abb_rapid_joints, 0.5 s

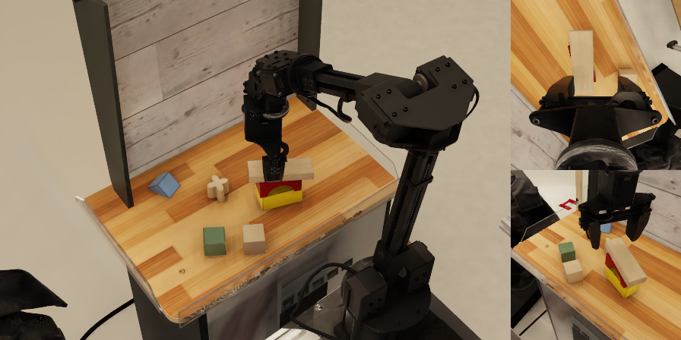R joints -6 -5 36 0 58 -63, 243 -27 116, 2 0 -100, -83 56 -1, 50. Camera -355 455 966, 53 -40 -75, -62 -79 -1
MoveAbsJ [-6.5,-5.4,36.3,0.5,58.3,-63.5], vmax, fine, tool0;
g_MoveTo 50.3;

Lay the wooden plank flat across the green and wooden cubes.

MoveAbsJ [-10.3,-2.2,34.4,0.0,58.4,-66.6], vmax, fine, tool0;
g_MoveTo 51.8;
